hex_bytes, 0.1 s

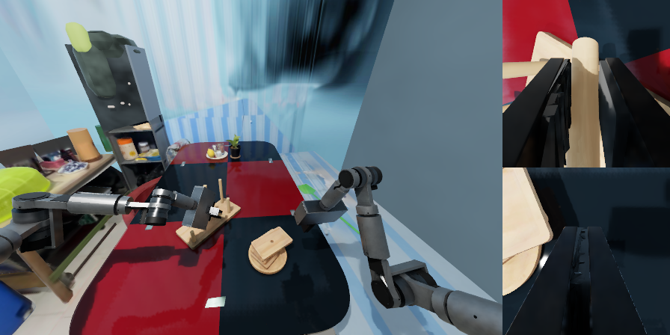R 210 518 443, -13 95 29, 98 8 19, 0. L -142 537 530, 37 77 51, -19 60 -77, 14. Base. Camera 652, 0 50 87, 100 -1 0

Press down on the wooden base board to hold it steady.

87B6C189385D8A5787FFF76A83B79E7E1802A60FFF800800800
